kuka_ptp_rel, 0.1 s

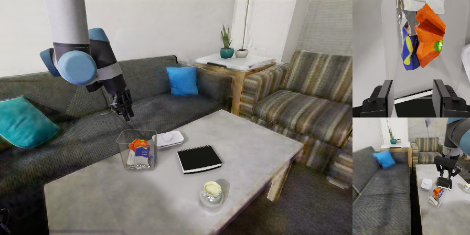R joints -190 -15 112 -198 -98 -139, 518 8 265, 16 -17 -97, 79 61 2, 32. Camera 203 -531 572, 65 60 -48, 67 -74 -2

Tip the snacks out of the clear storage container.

PTP_REL {A1 1.26, A2 4.01, A3 -2.30, A4 -4.68, A5 -3.17, A6 0.21}
